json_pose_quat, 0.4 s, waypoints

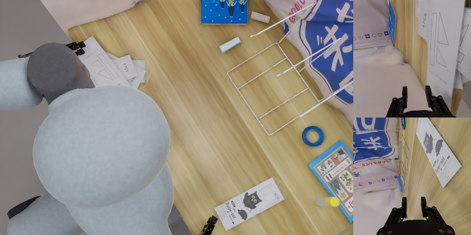R 141 -230 85, 83 48 -27, -24 -14 -96, 26. L 27 437 71, 93 10 -35, -35 -9 -93, 32. Camera 108 -74 1235, 8 14 -99, 88 -47 0
{"right": {"position": [0.141, -0.230, 0.085], "rotation": [0.521, -0.691, 0.400, -0.302], "gripper": 0.026}, "left": {"position": [0.027, 0.437, 0.071], "rotation": [0.412, -0.626, 0.535, -0.391], "gripper": 0.032}}

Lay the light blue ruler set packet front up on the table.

{"right": {"position": [0.142, -0.231, 0.085], "rotation": [0.520, -0.690, 0.402, -0.304]}, "left": {"position": [-0.006, 0.457, 0.064], "rotation": [0.441, -0.630, 0.525, -0.365], "gripper": 0.033}}
